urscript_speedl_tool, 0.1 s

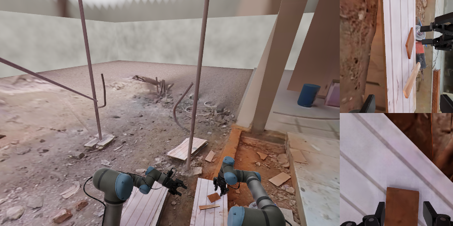R 374 1090 983, -11 99 1, 48 6 -87, 54. L 108 1058 959, 88 42 -23, 40 -91 -13, 87. Camera 1238, 0 40 92, 100 0 0

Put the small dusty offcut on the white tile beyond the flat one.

speedl(in_tool([0.230, 0.038, -0.005, -0.04, 0.16, -0.93]), a=5) # right
rq_move(97) # right
speedl(in_tool([0.000, 0.000, 0.000, 0.00, 0.00, 0.00]), a=5) # left
rq_move(0) # left
